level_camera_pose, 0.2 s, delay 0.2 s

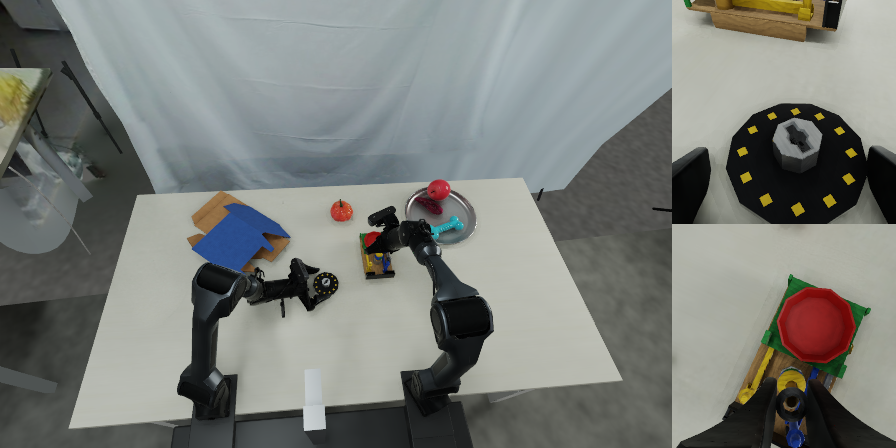R 164 907 541, -20 90 38, 89 1 45, 17. L -20 1042 470, 81 47 34, 39 -1 -92, 90. Camera 1054, 2 83 56, 100 -3 0
R541727385480590538589501545017 L495761367581547534539499408090

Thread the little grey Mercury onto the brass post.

R541725386480589541589500546011 L495761367581547535540499408090
